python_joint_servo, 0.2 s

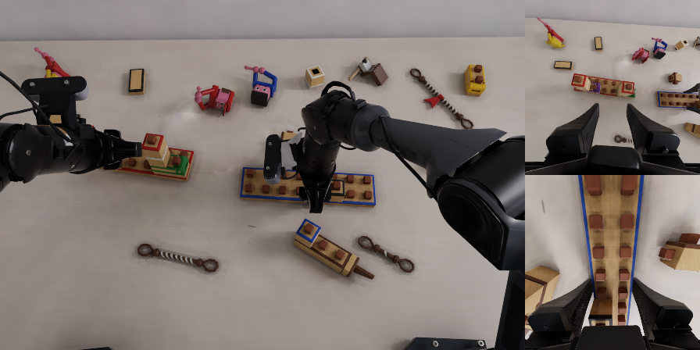R joints 24 121 -79 -1 53 -51, 335 -94 20, 1 -1 -100, 100 -9 1, 63. L joints -11 79 -48 -4 34 -4, 326 240 176, 53 -11 -84, -7 -99 8, 46. Camera -4 8 698, 47 -1 -88, -2 -100 0
right.servo_j([0.423, 2.117, -1.385, -0.025, 0.930, -0.894])
right.gripper.move(0.063)
left.servo_j([-0.188, 1.377, -0.842, -0.074, 0.586, -0.073])
left.gripper.move(0.046)

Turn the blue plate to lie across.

right.gripper.move(0.079)
left.servo_j([-0.186, 1.359, -0.853, -0.073, 0.579, -0.074])
left.gripper.move(0.047)
